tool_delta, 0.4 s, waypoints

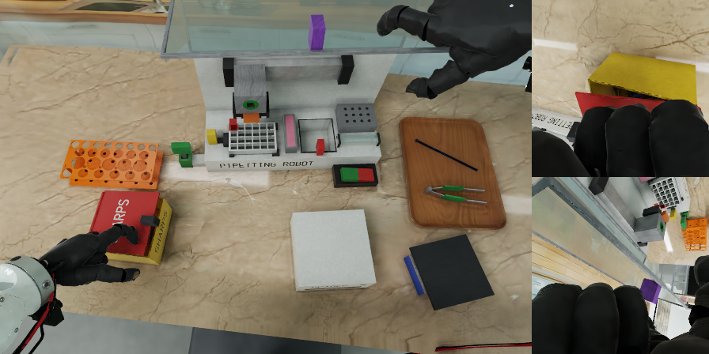R 183 339 319, -41 91 8, 47 29 -83, 61, tips -47 -100 188, -28 -183 208, -24 -119 108, -11 -113 98, 0 -120 88. L -244 652 120, 66 72 -20, -24 46 86, 62, tips -65 115 201, -51 186 198, -32 128 106, -16 126 95, -5 130 83. Camera 777, 1 91 41, 100 -1 0

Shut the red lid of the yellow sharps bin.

R500500500500500500502t500500500i500500500r500500500l500500500 L510511525501500500502t500500500i500499500
